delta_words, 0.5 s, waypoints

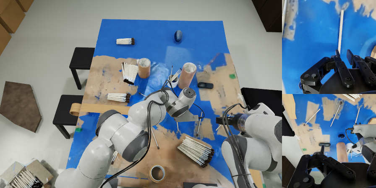R 415 759 284, 3 89 45, -100 2 3, 88. L 251 1091 439, 0 100 3, -100 0 -4, 24. Camera 1140, 0 87 49, 100 0 0

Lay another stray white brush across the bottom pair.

L right 3 down 37 tipnear 1 cw 2 close 1
